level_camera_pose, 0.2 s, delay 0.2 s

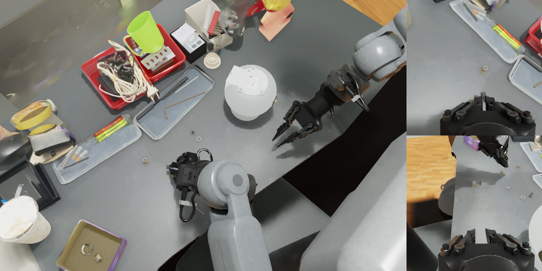R 192 895 339, -59 71 -38, -55 0 84, 21. L -83 928 279, -46 82 35, 18 -30 94, 8. Camera 973, 0 93 37, 100 0 0
R548724335441571462445500584021 L479732320454582535518470594008

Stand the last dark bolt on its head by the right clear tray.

L470731322480590540464456582000
